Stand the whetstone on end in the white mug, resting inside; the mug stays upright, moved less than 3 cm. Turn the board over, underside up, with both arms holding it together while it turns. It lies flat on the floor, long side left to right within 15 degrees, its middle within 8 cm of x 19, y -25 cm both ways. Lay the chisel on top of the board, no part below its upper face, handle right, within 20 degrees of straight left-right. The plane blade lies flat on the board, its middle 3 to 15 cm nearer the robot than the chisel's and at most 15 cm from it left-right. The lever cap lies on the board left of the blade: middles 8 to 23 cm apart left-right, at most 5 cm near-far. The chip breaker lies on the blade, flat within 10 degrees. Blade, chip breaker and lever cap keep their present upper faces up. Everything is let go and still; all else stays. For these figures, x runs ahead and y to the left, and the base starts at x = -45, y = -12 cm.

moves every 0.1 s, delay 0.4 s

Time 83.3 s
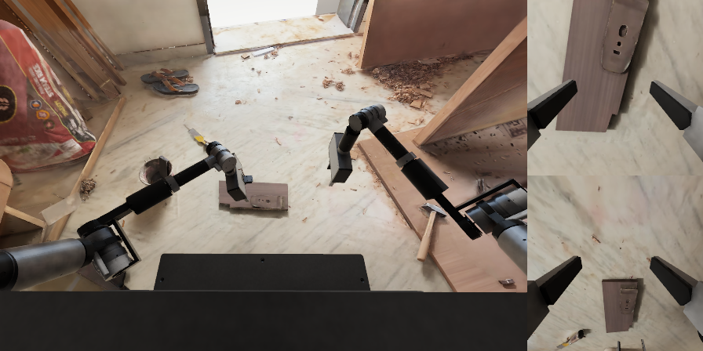C559 R566693364500600500494500400069e620625294 L482709355525597501521496402074e403632289 E500560

L460474500498486502500
L462474500498486501500
L468479501499489501500
L474483501499491501500
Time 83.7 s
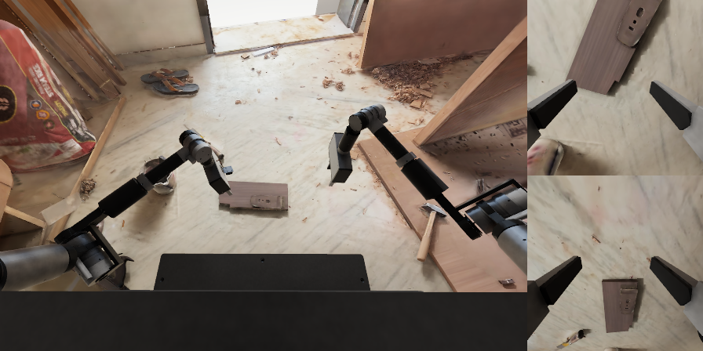C559 R566693364500600500494500400069e620625294 L464696355522598503542494410074e391634285 E500560

L487491500499495500500
L497498501
L500501500
hold
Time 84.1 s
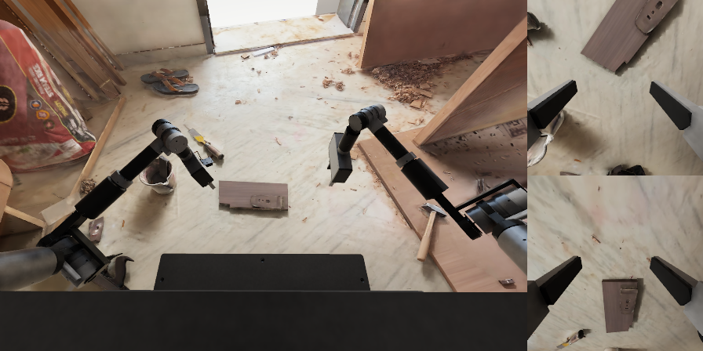C559 R566693364500600500494500400069e620625294 L448686356519598505559492420074e383634283 E500560

hold
L485511497498495500500e492502494
L445539490492482501500e472505478
L393569477486466502500e449504458
L349582460485453505500e432499441
L401549470491471505500e457497462
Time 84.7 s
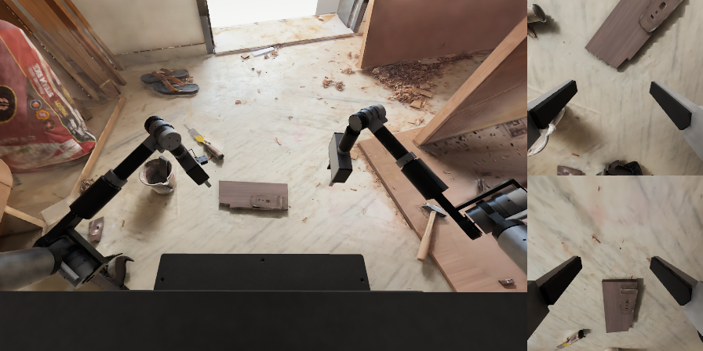C559 R566693364500600500494500400069e620625294 L446686356519598504562491422074e380634280 E500560

L390539463492470506500e456489461
L337542448493453508500e439477445
L388523462495471508500e461483465
L402508465497476508500e468480472
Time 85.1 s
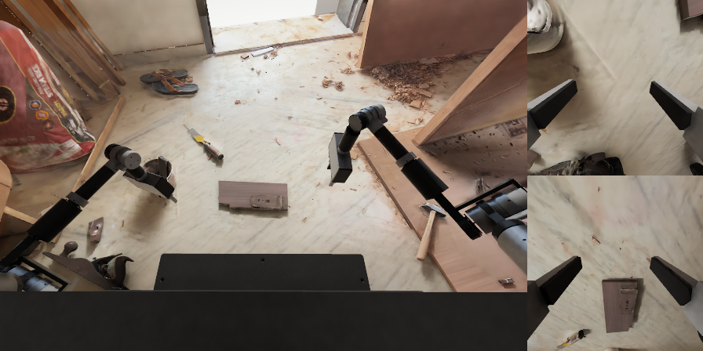C559 R565693364500600500495500400069e620625294 L401712345515599496592484464074e360634264 E500560

L384502463500469509500e462473468
L408496469500478509500e472478476
L466497487500493503500e490491491
L494500497
